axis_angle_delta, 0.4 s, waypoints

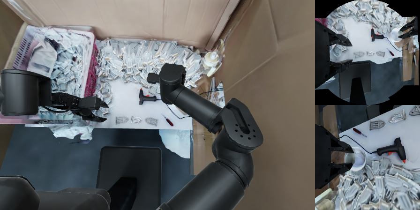R 466 -324 75, -3 -16 -99, 99 -17 0, 40. L 320 39 132, 1 -37 -93, -100 -2 -1, 57. Camera 200 -234 802, 26 1 -97, 6 -100 0

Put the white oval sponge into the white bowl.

right position: 0.2 0.1 -0.7; rotation: 0.16 -0.94 -0.31 0.2; gripper: 3.3
left gripper: 5.7
